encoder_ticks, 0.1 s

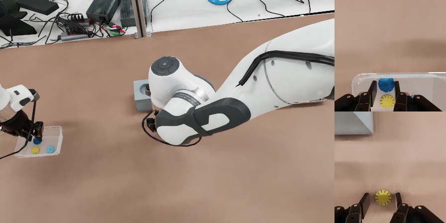R joints 39 39 7 -103 -6 143 49, 449 -55 18, -1 2 -100, 2 -100 -2, 49. L joints -4 19 -8 -136 8 155 -13, 487 425 29, -1 0 -100, -9 -100 0, 33. Camera 57 -42 799, 52 -2 -85, -11 -99 -4
2497,2487,2123,872,1985,3680,2603,49,2006,2267,1956,498,2136,3806,1903,33

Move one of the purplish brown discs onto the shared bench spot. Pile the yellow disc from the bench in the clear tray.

2485,2454,2128,852,1992,3674,2591,50,2012,2225,1945,484,2121,3788,1913,42
